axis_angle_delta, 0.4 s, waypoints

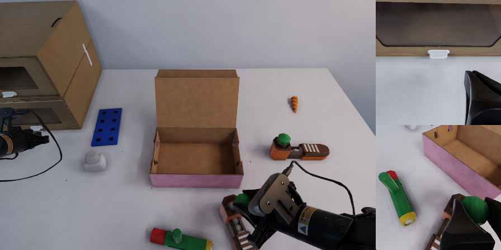R 198 -82 108, 54 57 -62, 74 -67 2, 31. L 429 488 52, 74 3 -68, 4 -100 -1, 0. Camera 10 31 575, 65 1 -76, -1 -100 -1

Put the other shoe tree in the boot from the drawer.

right position: 1.0 1.5 0.2; rotation: 0.94 -0.26 0.22 3.0; gripper: 2.0
left position: 0.0 0.0 0.0
